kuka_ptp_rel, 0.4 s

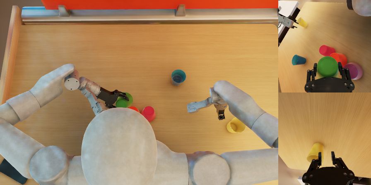R joints 105 83 -134 -118 -11 33 75, 249 -415 131, -12 -25 -96, 99 7 -14, 27. L joints -67 54 93 -99 -14 -33 -48, 292 48 186, -26 -75 -60, -58 62 -53, 61. Camera 15 -26 1257, 29 -1 -96, -1 -100 0

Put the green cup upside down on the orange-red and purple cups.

R: PTP_REL {A1 0.24, A2 3.75, A3 -0.80, A4 5.08, A5 -2.49, A6 -4.61, A7 0.08}
R: GRIP(26.4)
L: PTP_REL {A1 2.59, A2 -1.57, A3 -1.17, A4 2.12, A5 -9.30, A6 5.97, A7 -6.20}
L: GRIP(19.4)
